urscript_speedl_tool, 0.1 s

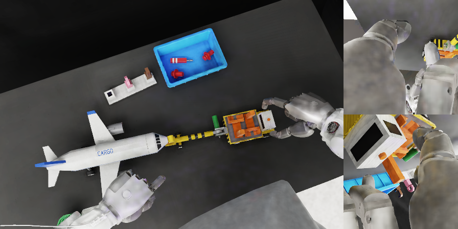R 289 922 175, -49 86 -11, 23 1 -97, 66, tips -52 -61 199, -48 -139 198, -19 -80 96, 0 -82 92, 20 -87 81. L -44 863 -20, 33 94 10, 38 -23 90, 26, tips -43 83 195, -40 115 196, -17 78 100, 1 80 93, 21 83 84. Camera 998, 0 98 20, 100 0 0

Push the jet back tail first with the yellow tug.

speedl(in_tool([0.006, -0.002, 0.017, 0.00, 0.00, 0.00]), a=5) # right
rq_move(68) # right
set_thumb([0.000, 0.000, 0.000]) # right
set_index([0.000, 0.000, 0.000]) # right
set_middle([0.000, 0.000, 0.000]) # right
set_ring([0.000, 0.000, 0.000]) # right
set_little([0.000, 0.000, 0.000]) # right
speedl(in_tool([0.000, 0.000, 0.000, 0.00, 0.00, 0.00]), a=5) # left
rq_move(179) # left
set_thumb([0.000, 0.000, 0.000]) # left
set_index([0.000, 0.000, 0.000]) # left
set_middle([0.000, 0.000, 0.000]) # left
set_ring([0.000, 0.000, 0.000]) # left
set_little([0.000, 0.000, 0.000]) # left
